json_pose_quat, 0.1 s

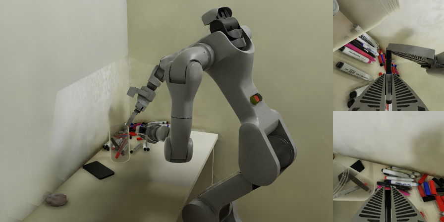R 599 -90 103, 25 54 -80, 64 -71 -28, 13. L 525 -128 79, 85 -41 -33, 12 -46 88, 15. Base. Camera -741 1300 894, 57 -74 -34, -79 -61 0
{"right": {"position": [0.599, -0.090, 0.103], "rotation": [0.229, -0.901, -0.302, -0.213], "gripper": 0.013}, "left": {"position": [0.525, -0.128, 0.079], "rotation": [0.426, 0.758, 0.300, 0.393], "gripper": 0.015}, "base": [0.000, 0.000, 0.000]}

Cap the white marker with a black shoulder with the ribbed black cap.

{"right": {"position": [0.596, -0.091, 0.102], "rotation": [0.227, -0.901, -0.303, -0.211], "gripper": 0.000}, "left": {"position": [0.526, -0.127, 0.078], "rotation": [0.425, 0.758, 0.300, 0.393], "gripper": 0.000}}
